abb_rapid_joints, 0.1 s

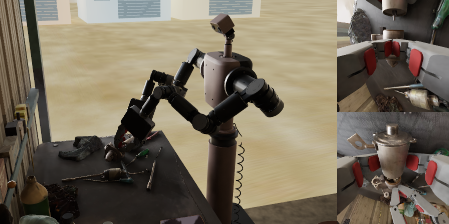R joints -55 107 -148 89 8 -97 17, 519 -73 20, 40 26 -88, -70 70 -11, 36. L joints -137 -107 145 -73 -20 78 69, 577 15 56, 42 -41 -81, -59 56 -58, 11. Torso joints 30. Base. Camera 751 1659 856, -24 -91 -34, -97 26 0
T_ROB_R: MoveAbsJ [-54.6,107.5,-148.4,89.4,7.7,-96.7,16.8], vmax, fine, tool0;
T_ROB_R: g_MoveTo 36.3;
T_ROB_L: MoveAbsJ [-136.6,-106.6,145.3,-73.2,-20.0,77.6,68.6], vmax, fine, tool0;
T_ROB_L: g_MoveTo 11.0;
Set_torso [30.4];
Set_base [0.0,0.0,0.0];

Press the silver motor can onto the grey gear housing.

T_ROB_R: MoveAbsJ [-54.0,108.1,-148.3,87.5,7.9,-95.8,16.6], vmax, fine, tool0;
T_ROB_R: g_MoveTo 2.1;
T_ROB_L: MoveAbsJ [-137.0,-106.9,145.4,-72.2,-20.1,77.7,68.7], vmax, fine, tool0;
T_ROB_L: g_MoveTo 10.7;
